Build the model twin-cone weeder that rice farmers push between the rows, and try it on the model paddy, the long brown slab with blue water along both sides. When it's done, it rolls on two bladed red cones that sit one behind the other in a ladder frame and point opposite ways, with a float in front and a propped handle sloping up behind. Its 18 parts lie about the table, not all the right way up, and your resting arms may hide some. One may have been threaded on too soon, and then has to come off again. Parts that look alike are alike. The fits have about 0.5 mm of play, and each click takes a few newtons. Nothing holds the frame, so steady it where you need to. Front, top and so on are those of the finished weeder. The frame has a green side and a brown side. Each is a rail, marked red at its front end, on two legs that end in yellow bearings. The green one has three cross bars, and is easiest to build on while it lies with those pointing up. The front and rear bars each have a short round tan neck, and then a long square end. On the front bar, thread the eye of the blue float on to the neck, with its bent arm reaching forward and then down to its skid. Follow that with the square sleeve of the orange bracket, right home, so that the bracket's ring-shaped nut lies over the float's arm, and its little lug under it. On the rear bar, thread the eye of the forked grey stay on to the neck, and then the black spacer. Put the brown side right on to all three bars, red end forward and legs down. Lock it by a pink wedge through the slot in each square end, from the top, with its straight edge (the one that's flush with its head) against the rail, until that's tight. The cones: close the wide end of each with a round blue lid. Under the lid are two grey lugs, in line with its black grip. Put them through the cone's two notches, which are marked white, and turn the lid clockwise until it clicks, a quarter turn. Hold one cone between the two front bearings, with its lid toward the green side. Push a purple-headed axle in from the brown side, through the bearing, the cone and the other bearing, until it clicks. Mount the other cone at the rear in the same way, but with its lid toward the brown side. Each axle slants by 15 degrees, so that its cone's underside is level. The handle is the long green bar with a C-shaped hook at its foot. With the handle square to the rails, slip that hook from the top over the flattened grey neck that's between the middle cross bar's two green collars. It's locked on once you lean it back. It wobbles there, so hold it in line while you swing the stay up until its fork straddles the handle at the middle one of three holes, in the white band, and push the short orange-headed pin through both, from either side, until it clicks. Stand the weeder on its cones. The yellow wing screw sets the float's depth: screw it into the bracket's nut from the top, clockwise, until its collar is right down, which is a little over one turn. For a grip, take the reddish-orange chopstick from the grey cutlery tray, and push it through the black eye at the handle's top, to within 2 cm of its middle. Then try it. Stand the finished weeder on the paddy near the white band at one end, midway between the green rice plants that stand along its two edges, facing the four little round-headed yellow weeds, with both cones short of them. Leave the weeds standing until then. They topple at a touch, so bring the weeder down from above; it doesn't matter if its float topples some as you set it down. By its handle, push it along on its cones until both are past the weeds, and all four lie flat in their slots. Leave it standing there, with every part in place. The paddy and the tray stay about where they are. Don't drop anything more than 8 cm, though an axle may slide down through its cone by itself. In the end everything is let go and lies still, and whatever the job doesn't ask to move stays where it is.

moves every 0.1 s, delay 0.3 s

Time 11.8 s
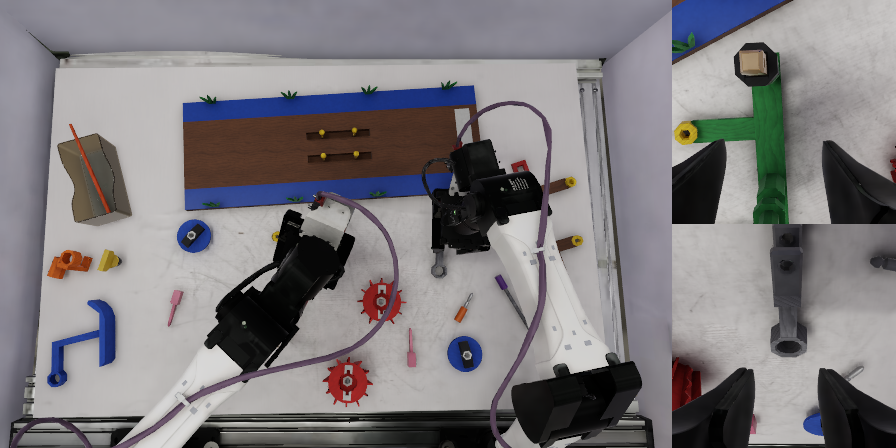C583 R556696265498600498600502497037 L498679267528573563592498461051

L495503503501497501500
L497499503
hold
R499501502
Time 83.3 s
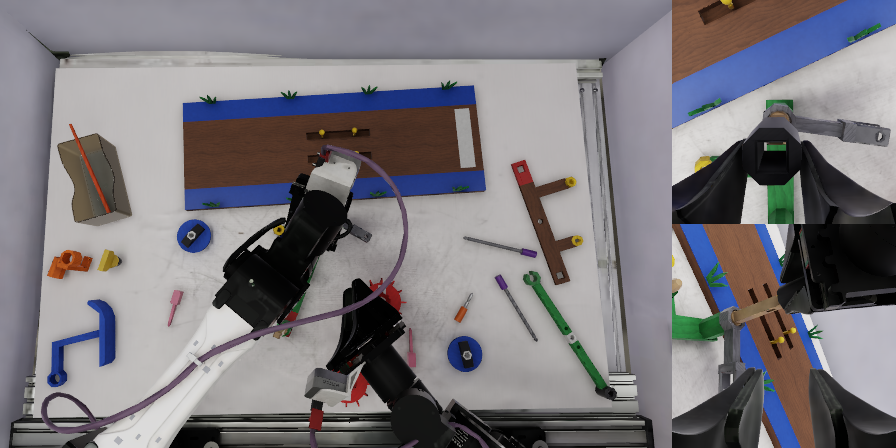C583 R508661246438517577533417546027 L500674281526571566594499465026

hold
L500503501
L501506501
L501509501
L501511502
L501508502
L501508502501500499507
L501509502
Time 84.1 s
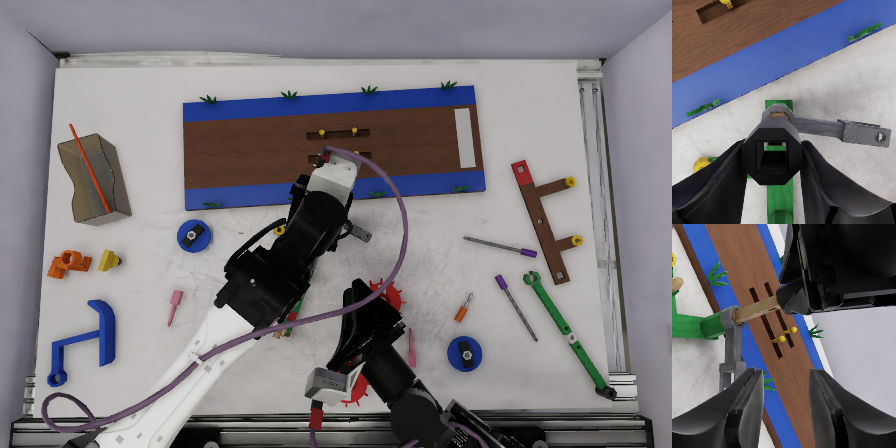C583 R508661246438518577533417546027 L500675281526571566594499465026

L501510502
L501507502500500500509
L501506502
L501508502
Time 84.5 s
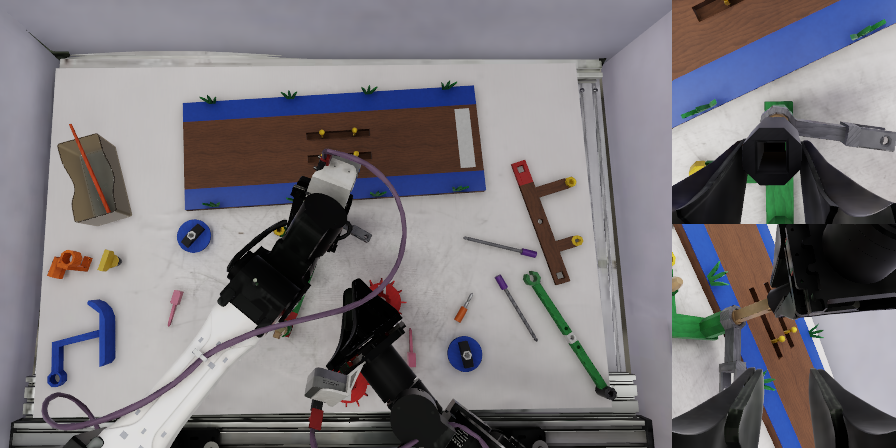C583 R508661246438518577533417546027 L500678281526571566594499465026

L501511502
L501512502
L501512502
L501512502
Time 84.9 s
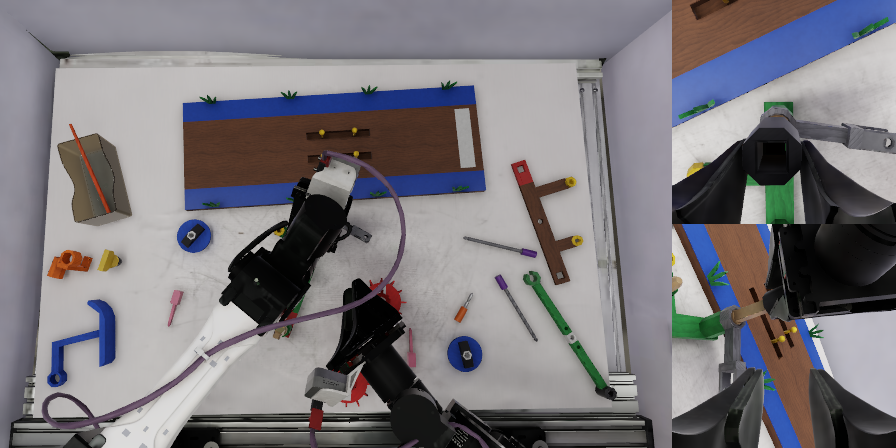C583 R508661246438518577533417546027 L500680281526571566594499465026

L501513502
L501513502
L501513502
L501515502
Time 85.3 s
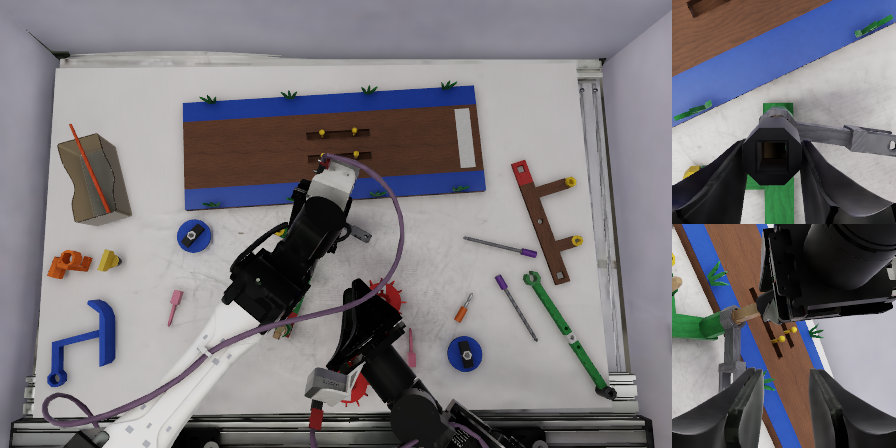C583 R508661246438518577533417546027 L500682281526571566594498465026

L501516502
L501517502
L501517502
L501515502
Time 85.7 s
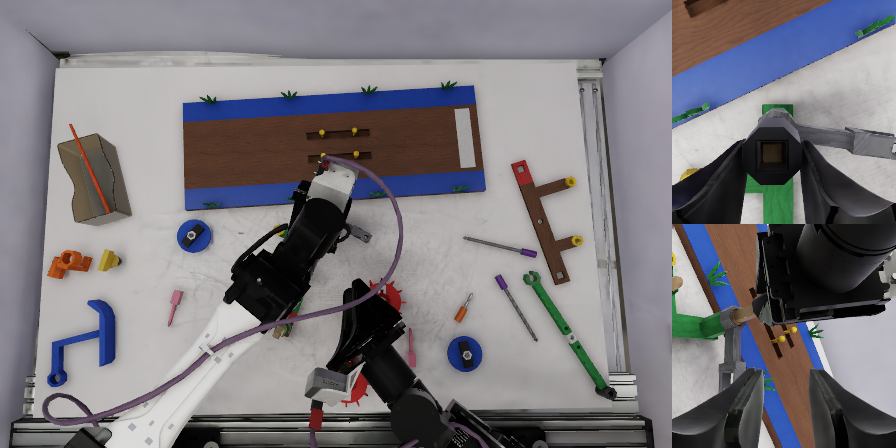C583 R508661246438518577533417546027 L500683281526570566594498465026

L501515502
L501515502
L501515502
L501516501
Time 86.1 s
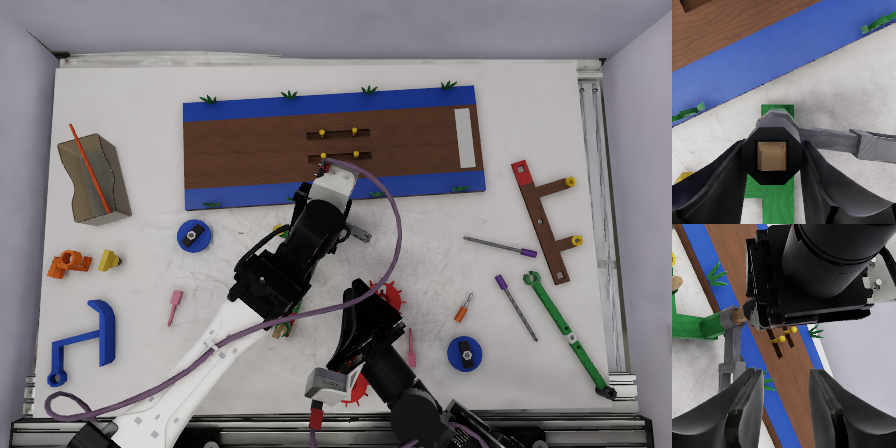C583 R508661246438518577533417546027 L500687281526570566594498465026

L500516501
L500516501
L500514501
L500511501
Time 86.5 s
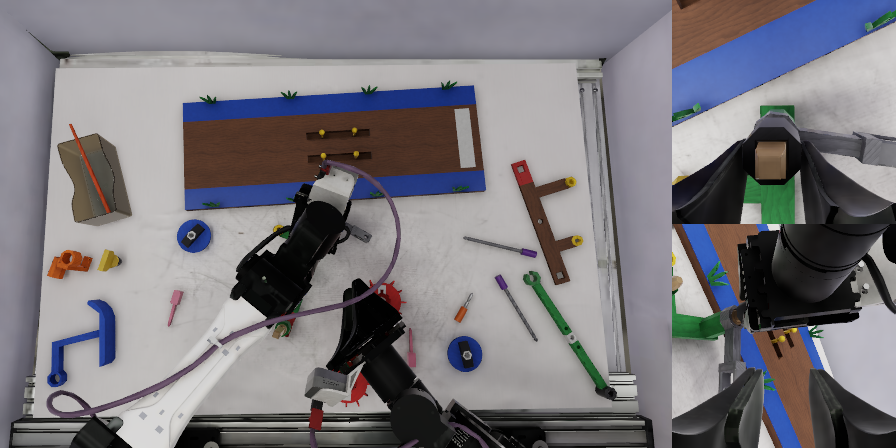C583 R508661246438518577533417546027 L500689281526570566594498465026

L500509501
L500508501
L500508501
L500507501
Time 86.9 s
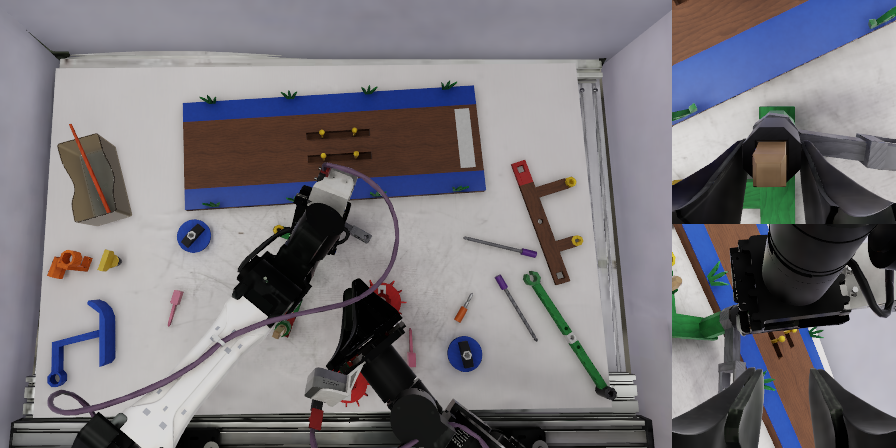C583 R508661246438518577533417546027 L500691281526570566594498465026

L500507500
L500506500
L500506500
L499505500
L500500500500500500500
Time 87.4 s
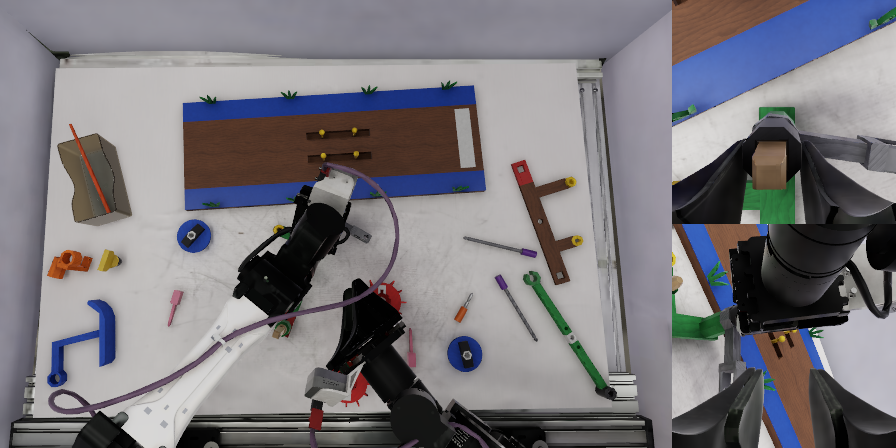C583 R508661246438518577533417546027 L500691281526570566594498465026

L500500500
hold
hold
L500500500500500500514
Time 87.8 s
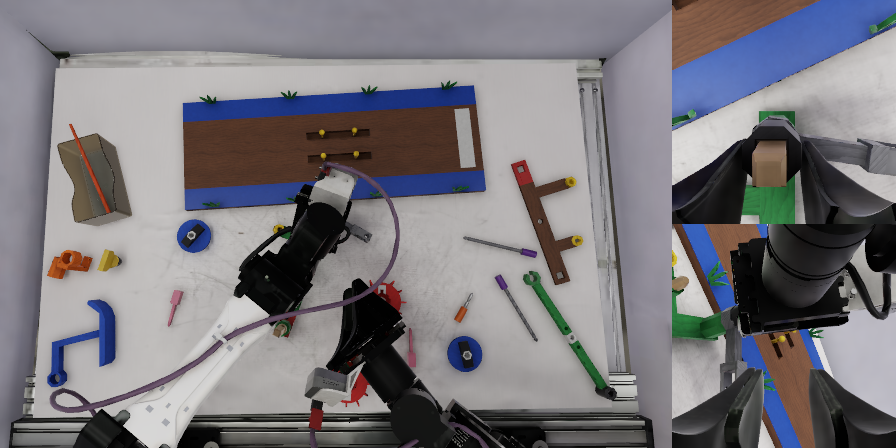C583 R508661246438518577533417546027 L500692282526569567594498465026

L500500500500500500514
L500499499500500500512
L500495499
L499495500
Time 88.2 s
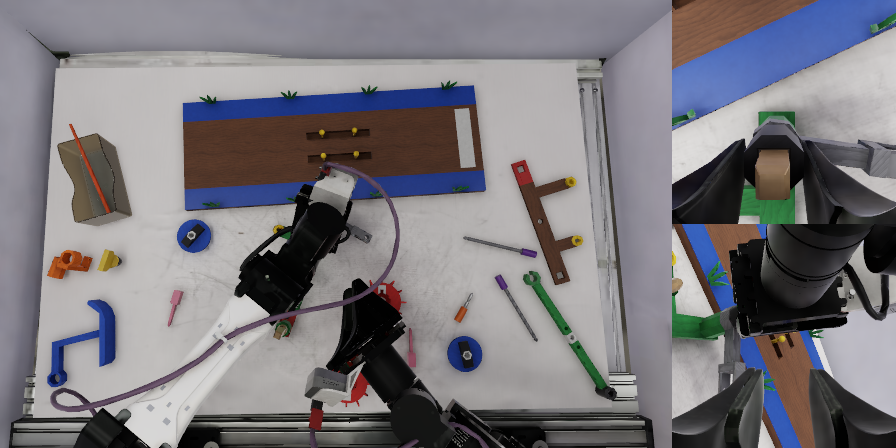C583 R508661246438518577533417546027 L501693282526570567594498465039

L499495500
L499495500
L499496499
L500496500
L491486485499500501500
L483476470498499503500
L467463462497497506500
L455451462498495507500
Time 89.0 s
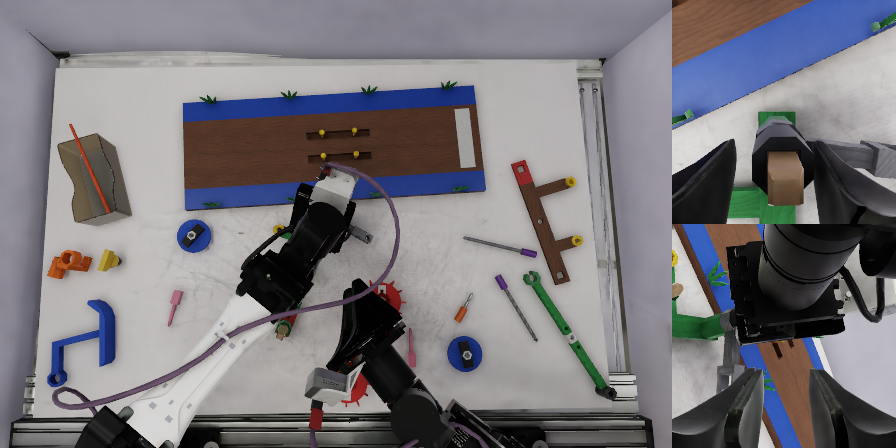C583 R508661246438518577533417546027 L501693282526570567594498465040

L444443469500492509500
L433446472499490511500
L427452476499487511500
L423456482500484510500
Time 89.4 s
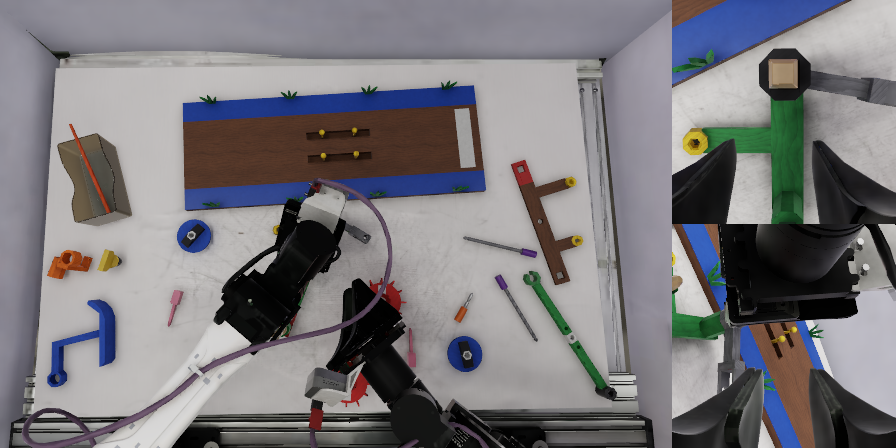C583 R508661246438518577533417546027 L494683272523572565594501465040

L423456499503477503500
L426454512506470496500
L426454528509464489500
L426452538513459485500
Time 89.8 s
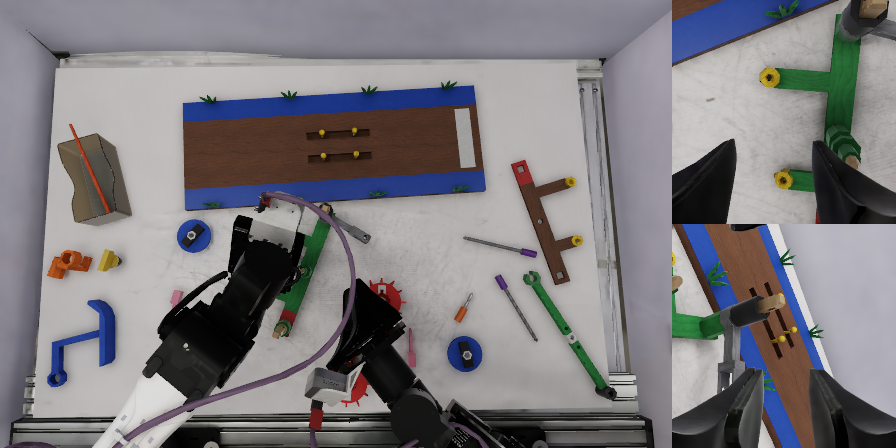C583 R508661246438518577533417546027 L474667264510573568597508477040

L425450538516458483500
L424449535518458482500
L422447530519459482500
L420446527521460483500
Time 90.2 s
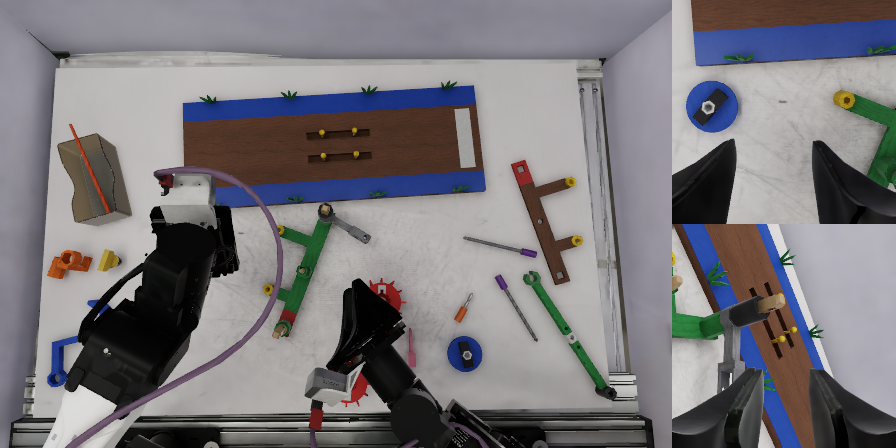C583 R508661246438518577533417546027 L452657273492568573599498513040

L418444521523460484500
L417445516523461485500
L417444510525462486500
L416442506526463487500
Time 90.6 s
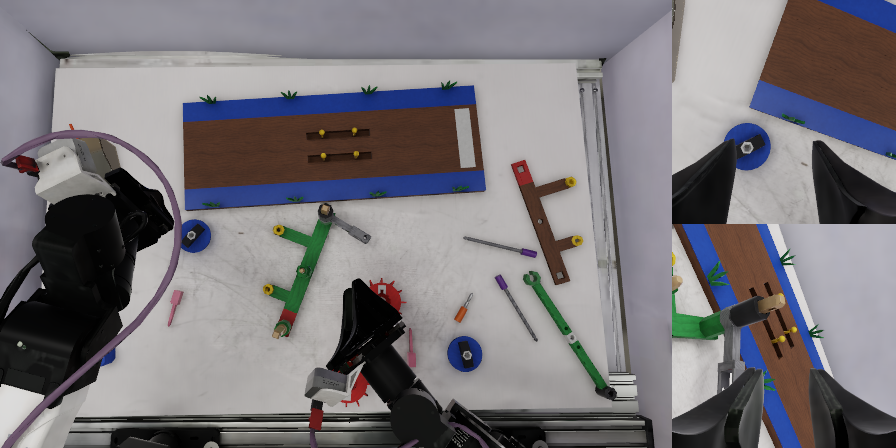C583 R508661246438518577533417546027 L428646281472559575586480548040

L419448499525464488500
L423453493524466489500
L438479488517469490500
L450502484509472490500
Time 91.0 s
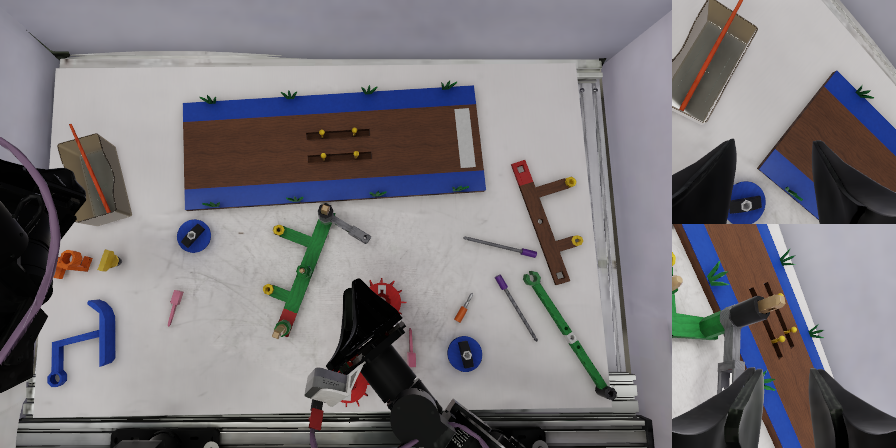C583 R508661246438518577533417546027 L403635282451551571561461569040

L467531477500476490500
L476558470492478489500
L482577460485479489500
L485578454483479490500
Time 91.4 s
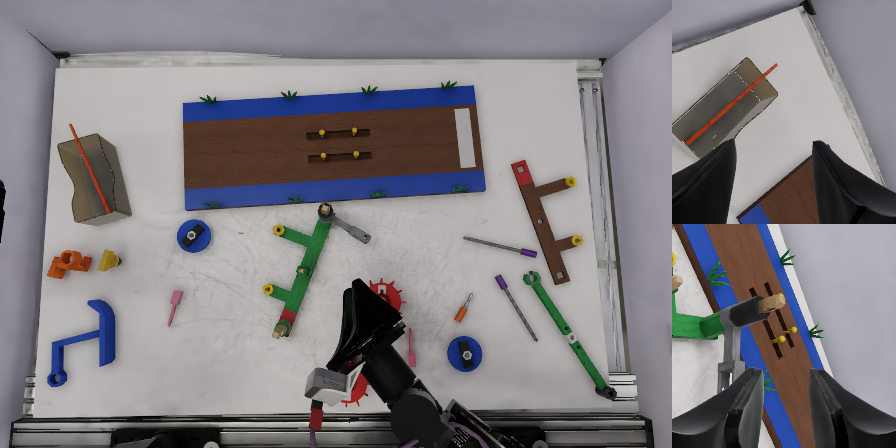C583 R508661246438518577533417546027 L388633278438548562537448577040

L487571448484478492500
L487565444485478493500
L489561438485477495500
L489559434484477496500
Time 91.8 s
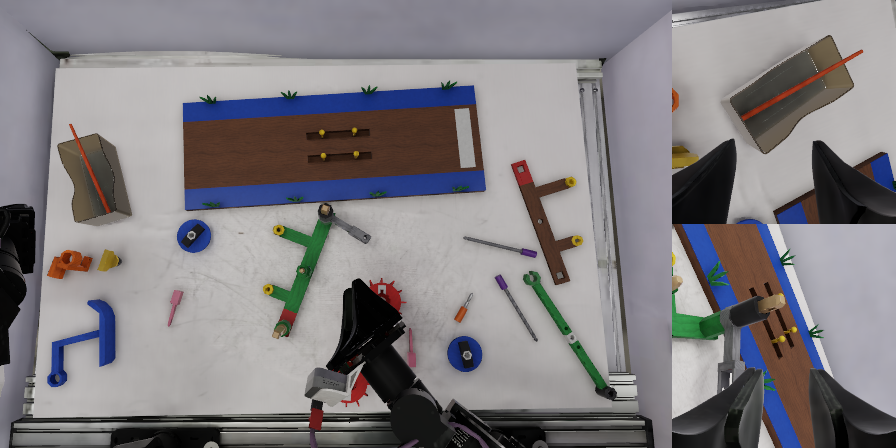C583 R508661246438518577533417546027 L386660267437566541518461590040

L491556429483477498500
L493554426482478499500
L494546427482480501500
L495539430483481502500
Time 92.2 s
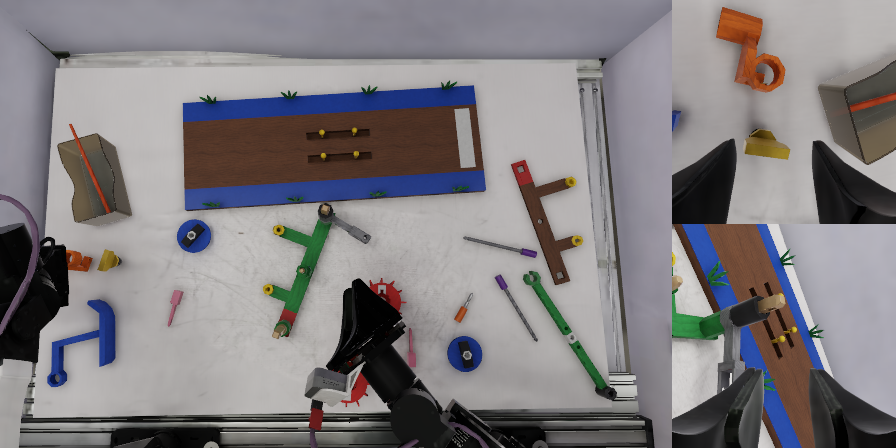C583 R508661246438518577533417546027 L386681250438577518498476597040

L494527442486485503500
L494519451488488503500
L493507466492492504500
L493500477494494505500
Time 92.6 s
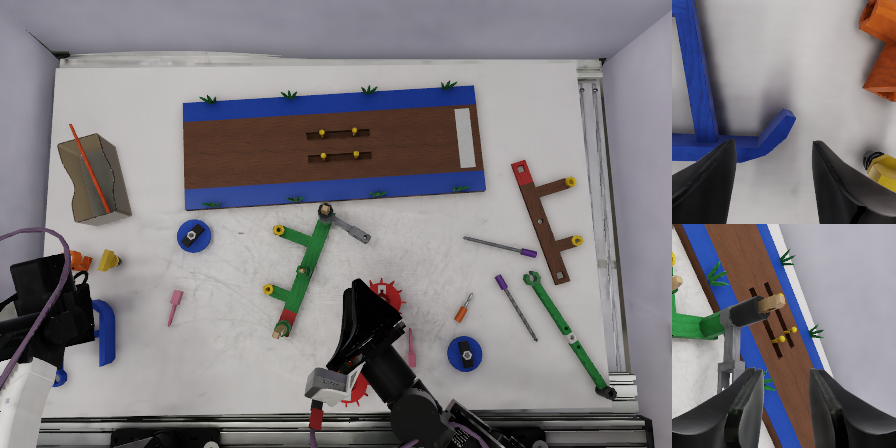C583 R508661246438518577533417546027 L388697232441580495483493598040

L493496484496496505500
L492495486496497505500
L493495487496497504500
L493496487495498504500
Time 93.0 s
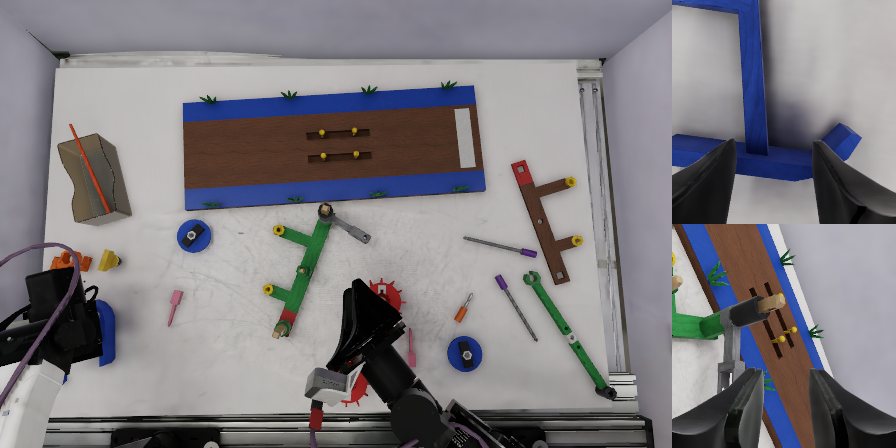C583 R508661246438518577533417546027 L388699227441580490478496597040

L494496488496498503500
L495498490497498502500
L498499494
L499500497
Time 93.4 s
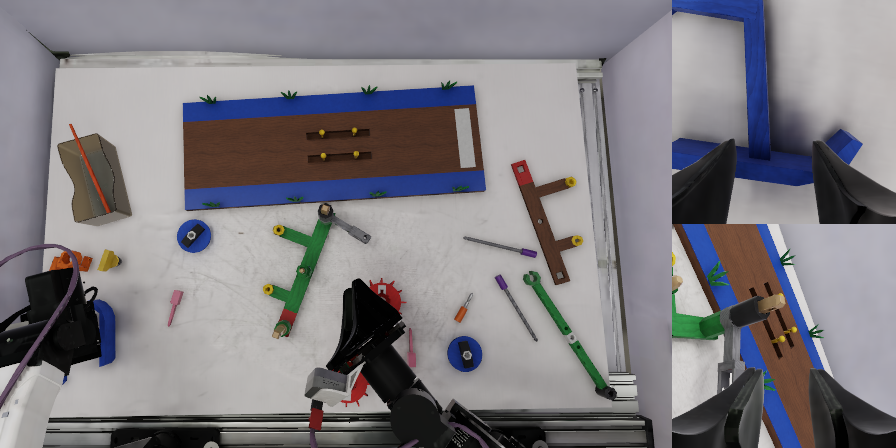C583 R508661246438518577533417546027 L387699226439579488477497597040

hold
hold
hold
hold
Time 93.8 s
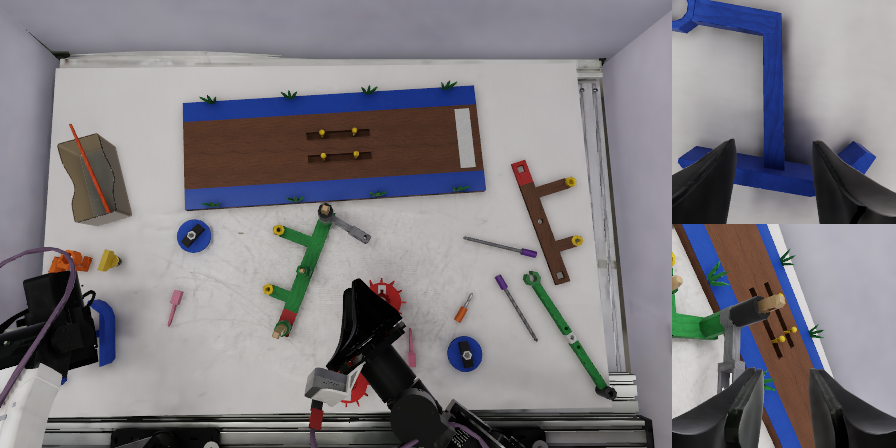C583 R508661246438518577533417546027 L386698223438577485476499597040

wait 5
L492509503501502501500
L485516505502503501500
L481520506502503502500
L482518508502503502500
L485516509502503502500
L487514506501503501500
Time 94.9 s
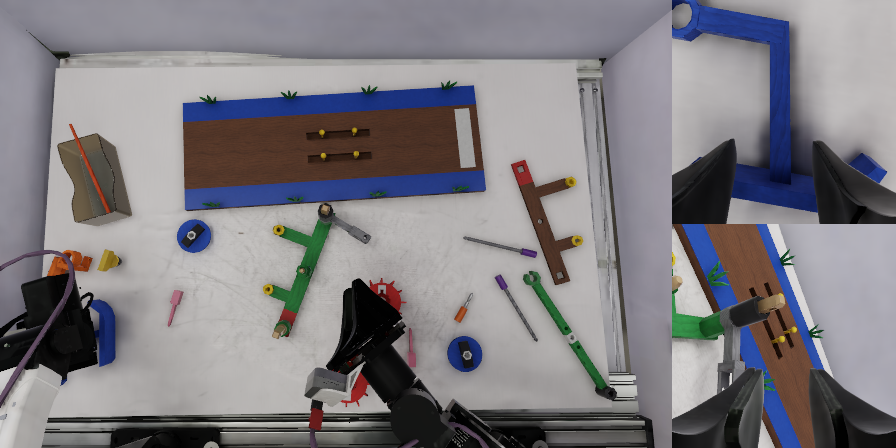C583 R508661246438518577533417546027 L383702221438577484475500597040

L489513504
L491509505
L494508505
L495508503500501500500
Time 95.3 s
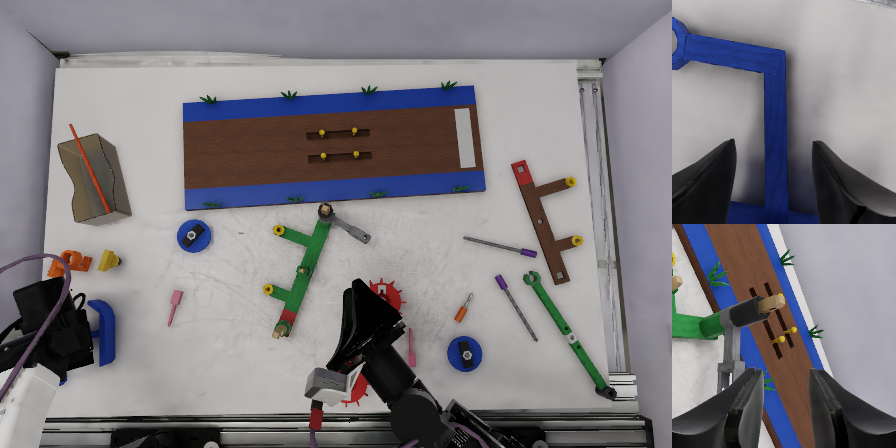C583 R508661246438518577533417546027 L379706221438577485475499597040

L496509501
L496510500499500499500
L496509500
L497507502
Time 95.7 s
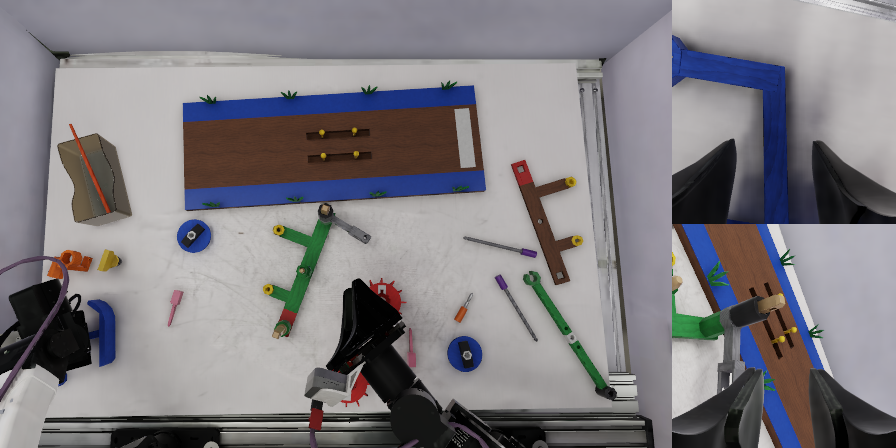C583 R508661246438518577533417546027 L378707221437577485476499597040

L498505503
L500504504
L500504504
L500504504
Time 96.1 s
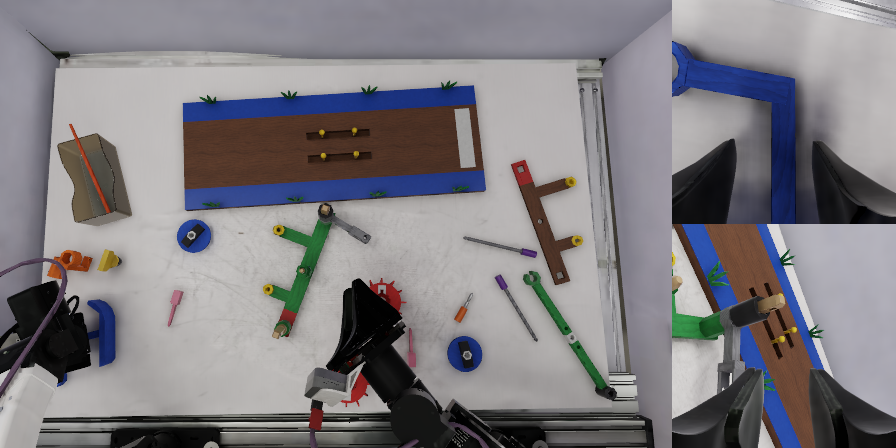C583 R508661246438518577533417546027 L377709219438577484475500597040

L500504504
L500503504
L500502503
L501501502
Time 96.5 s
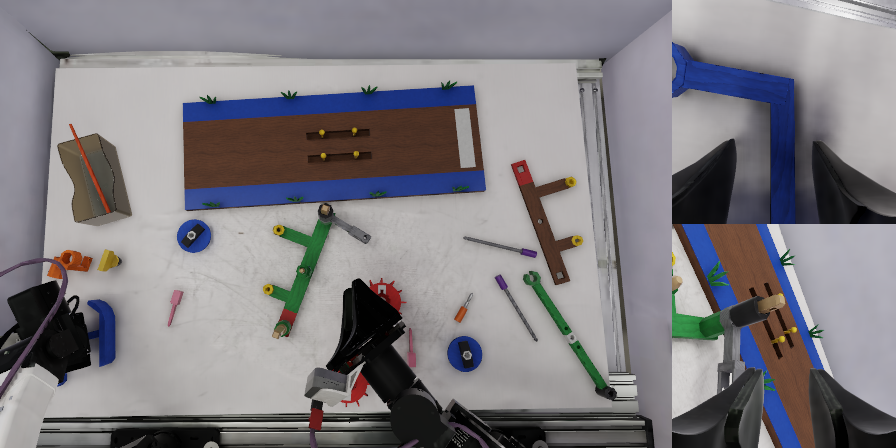C583 R508661246438518577533417546027 L377709220438577484475500597040

L501501502
hold
hold
L501500501500500500460
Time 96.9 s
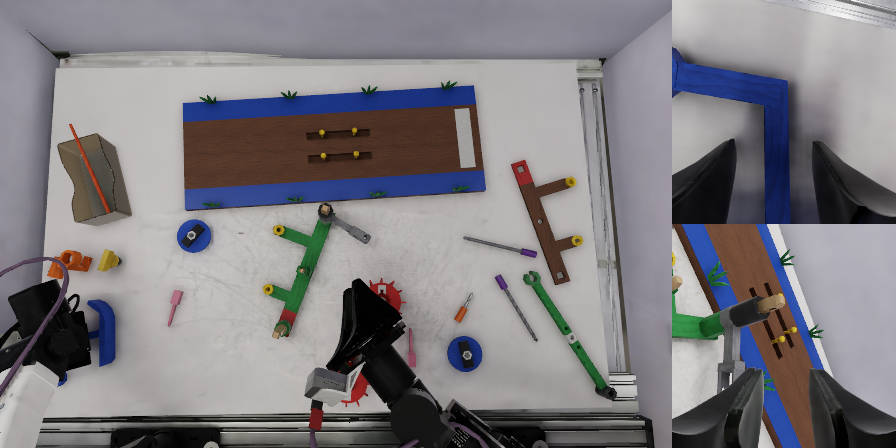C583 R508661246438518577533417546027 L376709220437577485476500597040

L501500500500500500460
L501500500500500500472
L501500500500500500488
L501500500500500500488
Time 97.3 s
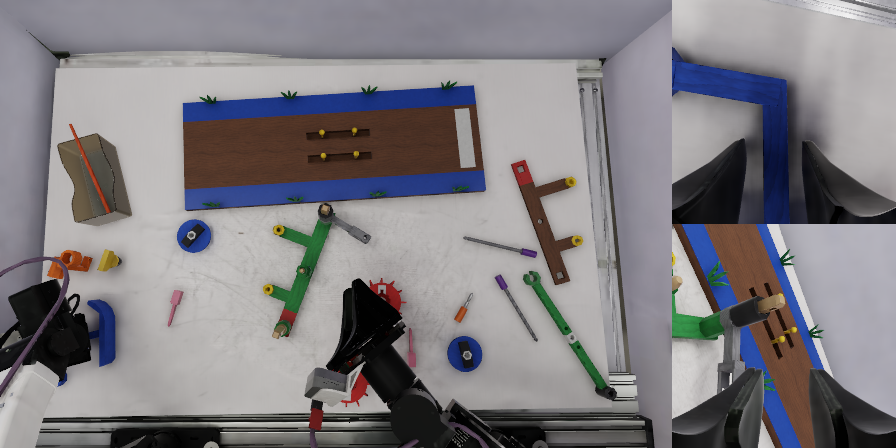C583 R508661246438518577533417546027 L377710220438577485476500597012

L500500500500500500488
L502488496498500499490
L503476492496500498490
L502468496498500499490
L498461503502500501490
L497468507504500502490
L498478505503500502490
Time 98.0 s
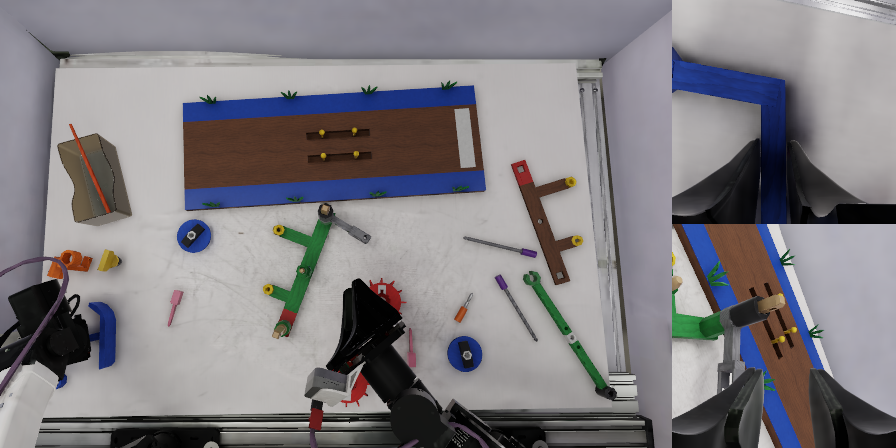C583 R508661246438518577533417546027 L378708218439577482476504597013

L499486502
L499489502
L498489503
L498488504
